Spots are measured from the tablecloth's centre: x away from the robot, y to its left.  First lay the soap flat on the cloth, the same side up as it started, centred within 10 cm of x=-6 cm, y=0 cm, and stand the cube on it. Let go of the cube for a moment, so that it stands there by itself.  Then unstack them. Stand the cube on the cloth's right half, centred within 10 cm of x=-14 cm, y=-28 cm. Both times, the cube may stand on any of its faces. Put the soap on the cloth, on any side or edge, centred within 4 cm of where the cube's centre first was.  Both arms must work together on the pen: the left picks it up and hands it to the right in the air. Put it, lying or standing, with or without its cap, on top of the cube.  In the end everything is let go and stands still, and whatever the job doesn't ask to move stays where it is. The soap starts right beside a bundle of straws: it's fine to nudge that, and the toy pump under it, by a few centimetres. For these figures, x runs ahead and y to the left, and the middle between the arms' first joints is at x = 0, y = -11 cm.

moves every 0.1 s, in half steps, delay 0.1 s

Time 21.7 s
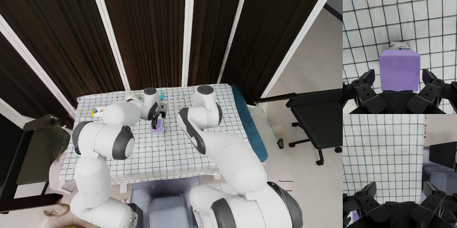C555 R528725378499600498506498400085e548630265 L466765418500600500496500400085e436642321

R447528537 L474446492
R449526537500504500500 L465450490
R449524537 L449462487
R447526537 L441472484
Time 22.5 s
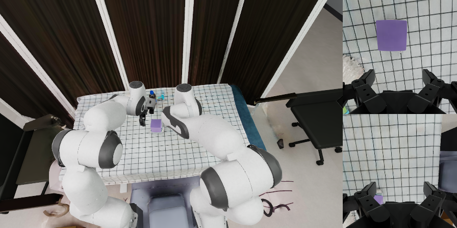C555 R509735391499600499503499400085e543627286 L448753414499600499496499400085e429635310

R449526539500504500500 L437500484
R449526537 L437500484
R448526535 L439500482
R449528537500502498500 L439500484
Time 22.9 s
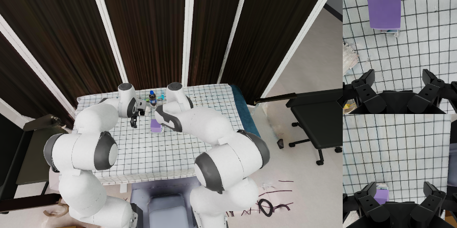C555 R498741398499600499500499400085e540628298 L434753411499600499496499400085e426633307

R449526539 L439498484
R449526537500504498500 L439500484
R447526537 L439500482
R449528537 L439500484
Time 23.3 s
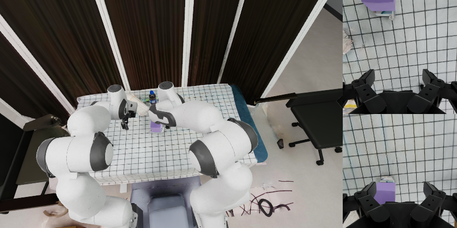C555 R488746405500600499498499400085e536631310 L421753408499600499496499400085e423632305

R447528537502502500500 L437500484
R450530535 L437500484
R469518520 L465500490
R473516516500502498500 L492500495
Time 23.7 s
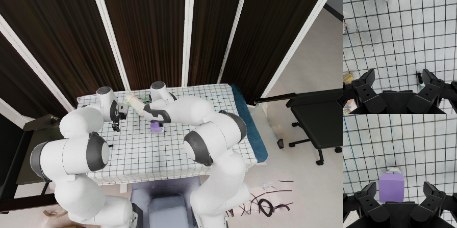C555 R477752411499600500498500400085e532635320 L408753405499600499496499400085e420631303

R475514518 L510500499
R467520520 L506500498
R479516513
R487508509500502500500
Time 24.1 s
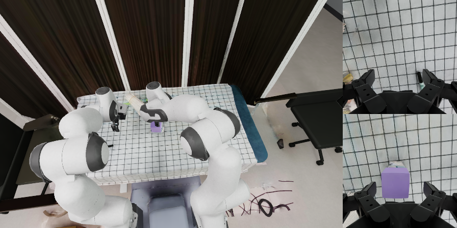C555 R472755414500600500497500400085e530638326 L409753405500600499496499400085e420631303

R485508507
R483512509
R485514509
R489510507
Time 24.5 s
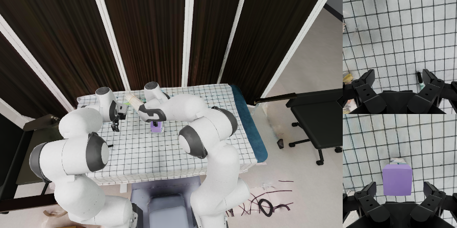C555 R469757416500600500496500400085e529639328 L409753405500600500496500400085e420631303

R487508507
R487510507
R489508507
R496506504
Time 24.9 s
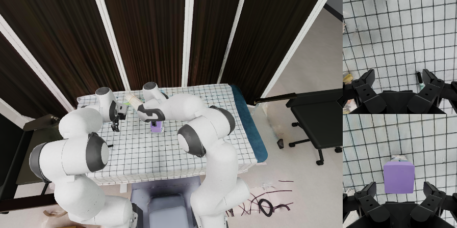C555 R467758417500600500496500400085e528641330 L409753405500600500496500400085e420631302

R498502504
hold
hold
hold
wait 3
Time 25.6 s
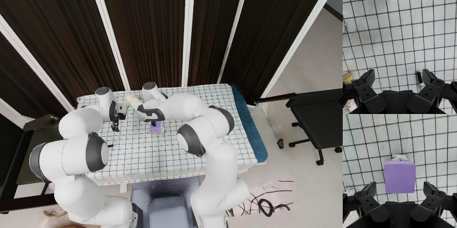C555 R466758417500600500496500400085e527642331 L409753405500600500496500400085e420631302

hold
R500522498
R498544498
R498556500
R498544502
R500528502
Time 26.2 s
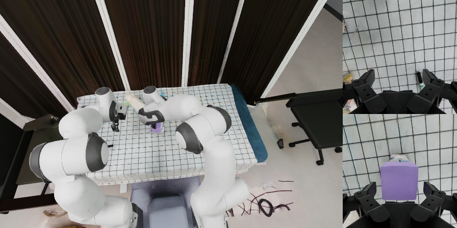C555 R466767417500600500496500400085e526644334 L409753405500600500496500400085e420631302

R500522500
R500522500
R500518500
R500514500
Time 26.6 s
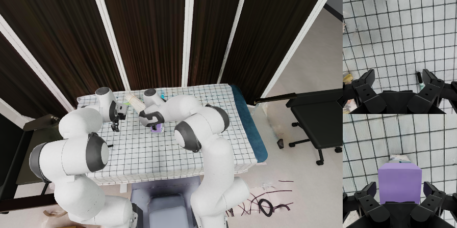C555 R466772417500600500496500400085e525646336 L409753405500600500496500400085e420631302

R500512500
R500514500
R500512500
R500508500500500500460
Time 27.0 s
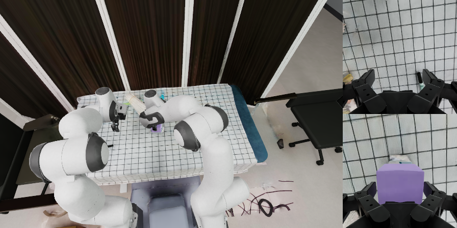C555 R466774417500600500496500400085e524647337 L409753405500600500496500400085e420631302

R500502500500500500460
R500500500500500500460
R500500500500500500460
R500500500500500500460
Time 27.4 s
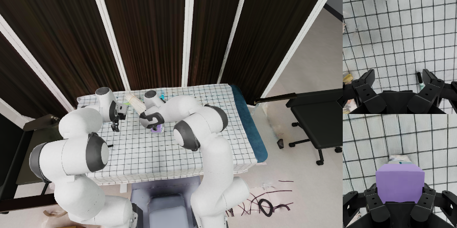C555 R466775417500600500496500400062e524647338 L409753405500600500496500400085e420631302

R500500500500500500460
R500500500500500500460
R500500500500500500460
R512476497
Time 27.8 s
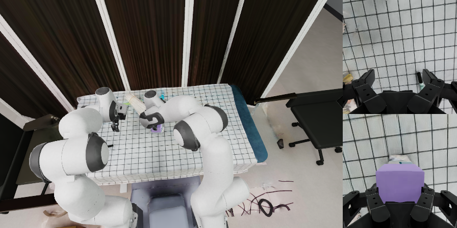C555 R466775417500600500496500400060e525647337 L409753405500600500496500400085e420631302

R522452495
R549452489
R563472482
R571500481
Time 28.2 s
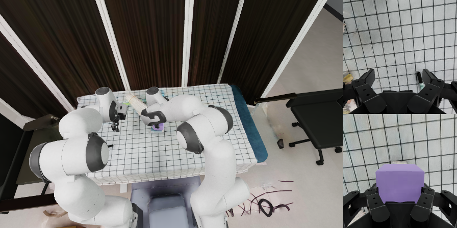C555 R473768416501600500496500400060e528643333 L409753405500600500496500400085e420631302

R569502485502498502490
R567496484500494502490
R569498483500494502490
R569498485500494502490 L526506506
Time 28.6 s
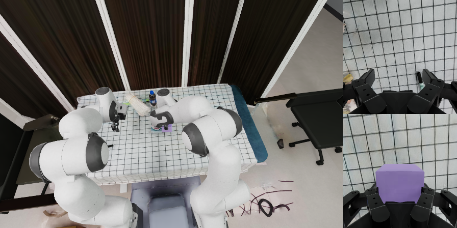C555 R489768413501600499499499400060e533638327 L409753405500600500496500400085e420631303

R569500485502494502490 L551514513
R567498484500494502490 L571518519
R569498485500494502490 L565520518
R567498486500492500490 L557516518
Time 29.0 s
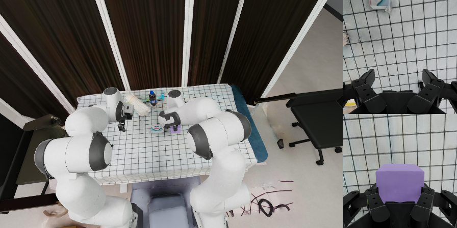C555 R502768411500600500502499400060e537635324 L419756407500600500495500400085e422632305

R567498484502492500490 L559516516
R567498484502494502490 L565516518
R571500485500494502490 L565516518
R571500485500494502490 L561516518
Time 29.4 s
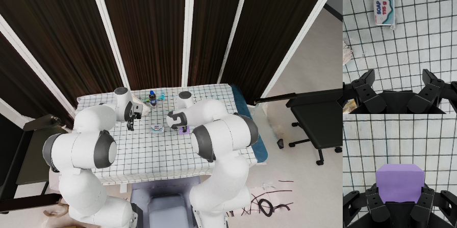C555 R516768408500600500507500400060e540633319 L432759410500600500495500400085e425634309

R567498484500494500490 L561518518
R565502484502494500490 L561518518
R565508484500494500490 L563516518
R555532488 L561518518
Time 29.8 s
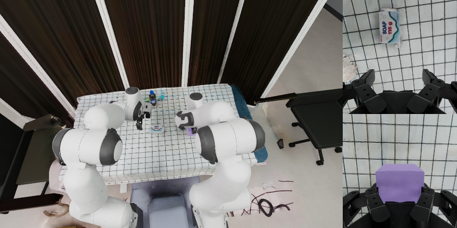C555 R530769405501600500512499401060e543632317 L445762413500600500495500400085e429636314

R545548491 L561520518
R520560497 L555522516
R508554501 L545520513
R500540502 L533516510
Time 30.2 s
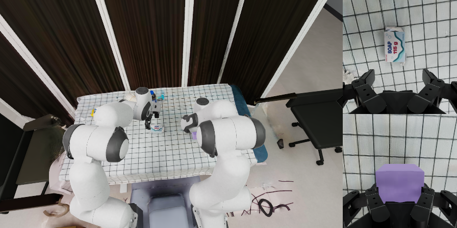C555 R538778404500600499513499401060e545634322 L457766415500600500495500400085e433640319

R500520502 L518510507
R502506500 L516510507
L516512505
R500498500 L520516505
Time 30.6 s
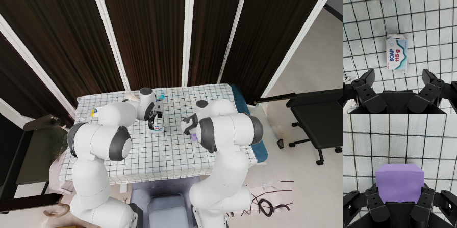C555 R538783404500600499513499401060e545636326 L461768416500600500495500400085e435641321

R500500500 L516514505
L512510505
L510508505
L514510503
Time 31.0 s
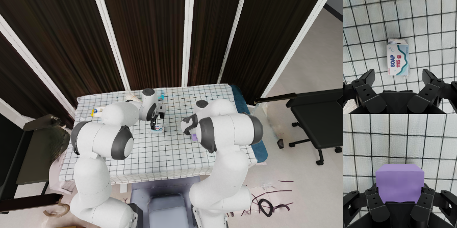C555 R538783404500600499513499401061e545636326 L464771417500600500495500400085e436643322

L510510505
R500500500502500500524 L506506504
R500498500502500500524
R500498498500500500524
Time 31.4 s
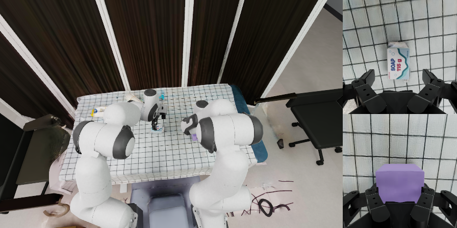C555 R538783404500600500513500401064e545636326 L466772417500600500495500400085e437644323

R500496498500500500518
R500496498500500500509
hold
hold
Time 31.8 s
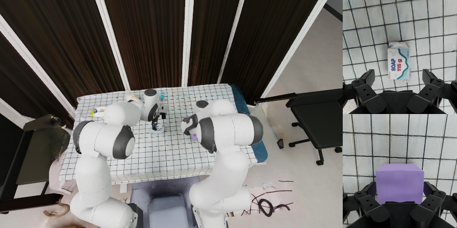C555 R538782404500600500513500401085e545636326 L466772417500600500495500400085e437644324

hold
hold
hold
hold
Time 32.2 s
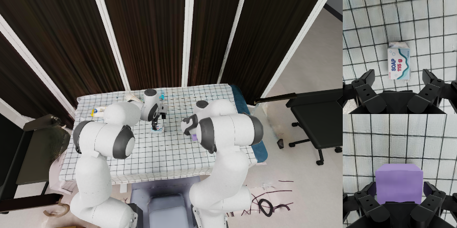C555 R538782404500600500513500401085e545635324 L466772417500600500496500400085e437644324

hold
R500472500 L500522500
R500442500 L500544500
R500426500 L500554502
R500442496 L500544504502502500500
R500464498 L500526504
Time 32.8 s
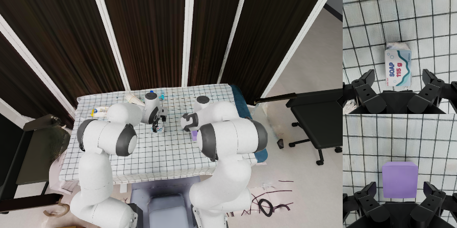C555 R538771404501600500513500401085e545632317 L466780417500600499495499400085e438647327

R500484500 L500514502
R500482500 L500514502
R500482500 L500514502
R500476502 L500518502
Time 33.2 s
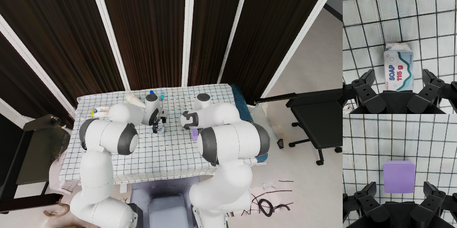C555 R538767404500600500513500401085e545631313 L466784417499600500495500400085e438649329

R500480502 L500516500
R500486500 L500510500
R500488500 L500508500
R500484500 L500512502
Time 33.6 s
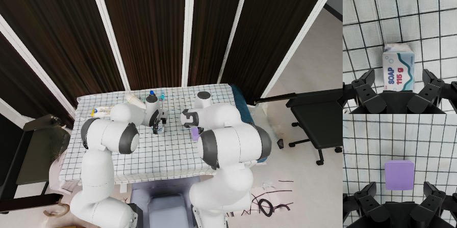C555 R538762404500600500513500401085e545630310 L466787417499600500495500400085e439651331

R500486500 L500512502
R500492502 L500506502500500498460
L500500500500500498460
L500500500500500500460
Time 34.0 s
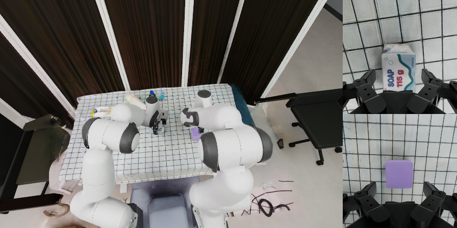C555 R538760404500600500513500401085e545629308 L466789417500600500495500400078e439651332

L502500500500500500460
L502500500500500500460
L500500500500500500460
L498502500500500500460
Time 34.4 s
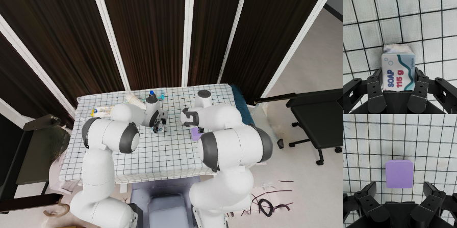C555 R538760404500600500513500401085e545629308 L466789417500600499495499400051e439651332

L498500500500500500460
L498500500500500500460
hold
L496474500
L492446497
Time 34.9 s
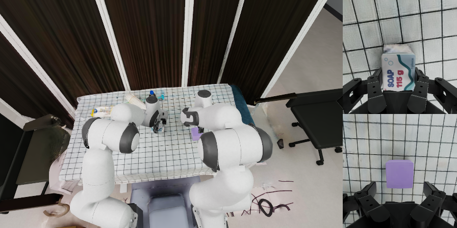C555 R538761404500600500513500401085e545629308 L466788418500600499495499400051e438650330

L472436492
L453448487
L435482484
L435494486
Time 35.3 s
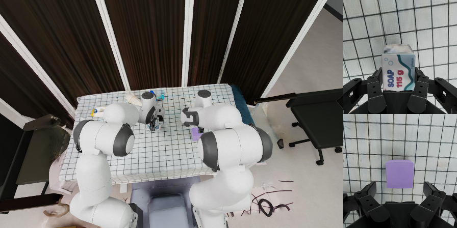C555 R538761404500600500513500401085e545629308 L459778416499600499495499400051e435645326

L437496486
L437496486
L435496486
L435498484
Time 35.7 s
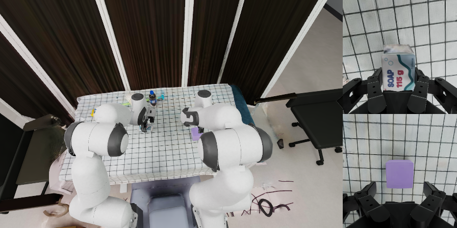C555 R538761404500600500513500401085e545629308 L444777413500600499495499400051e430642323

L437498484
L437498486
L437498486
L435498486
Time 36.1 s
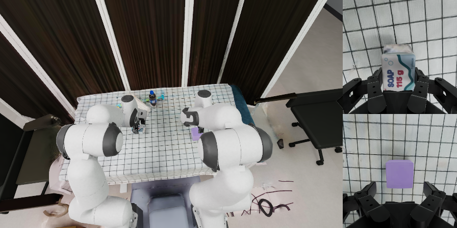C555 R538761404500600500513500401085e545629308 L430778410500600499495499400051e425640321

L435498486
L435496486
L437498486
L437500486
